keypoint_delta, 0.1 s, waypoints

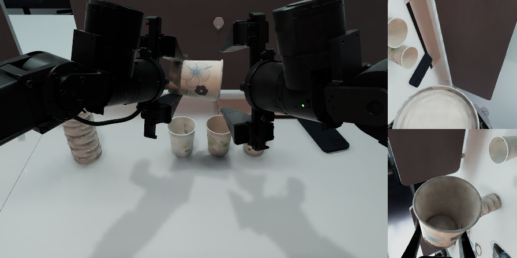R 47 255 405, -44 42 80, 5 89 -45, 86. L -25 281 456, 45 43 78, 8 -89 45, 56. Camera 583, 0 65 76, 100 0 0

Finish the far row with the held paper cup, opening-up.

R499499496510497507497502497 L506502498489503503503490505
